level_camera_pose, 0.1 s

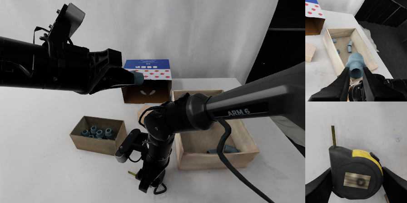R -2 442 223, -10 99 3, 40 1 92, 68. L -58 157 263, 69 48 54, 72 -54 -44, 18. Camera 482, -1 63 77, 100 1 0
R499610306490599503540501592068 L485539316569548554572446456018

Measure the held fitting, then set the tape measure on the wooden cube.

R507593306472595509554508584026 L485539316569548554572446456000
